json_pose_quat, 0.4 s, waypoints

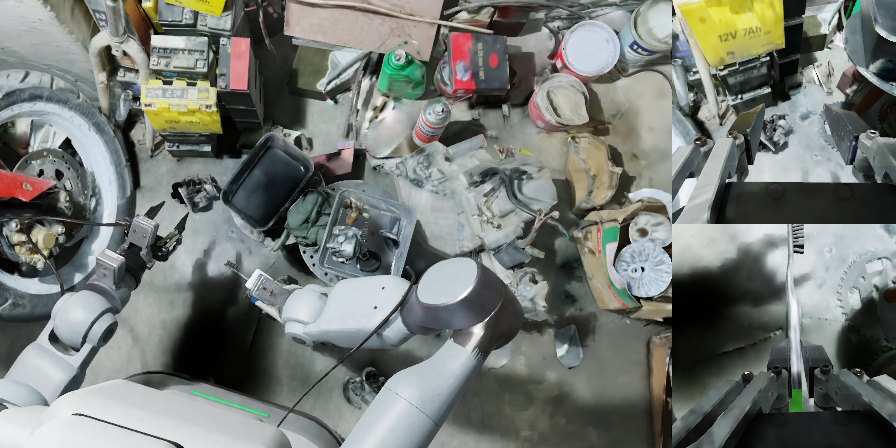R 273 -1 143, 8 36 -93, 97 -25 -1, 11. L 367 209 278, 79 -12 -61, -14 -99 2, 51. Camera 256 -147 1624, 13 3 -99, 29 -96 0
{"right": {"position": [0.273, -0.001, 0.143], "rotation": [0.117, -0.777, -0.602, -0.144], "gripper": 0.011}, "left": {"position": [0.367, 0.209, 0.278], "rotation": [0.038, 0.894, -0.059, 0.442], "gripper": 0.051}}

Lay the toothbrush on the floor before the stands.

{"right": {"position": [0.275, -0.006, 0.040], "rotation": [0.114, -0.778, -0.601, -0.141], "gripper": 0.000}, "left": {"rotation": [0.038, 0.894, -0.060, 0.443], "gripper": 0.050}}
